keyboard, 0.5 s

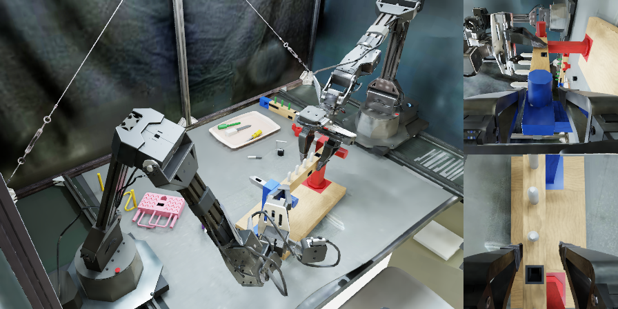R 197 604 764, -30 89 -34, -75 -1 66, 36. L 119 602 646, 39 -1 92, 2 100 0, 40. Camera 755, 0 60 80, 100 0 0

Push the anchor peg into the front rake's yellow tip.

R> d8 r31 w15 x1 L> a14 r4 s44 k1 e1
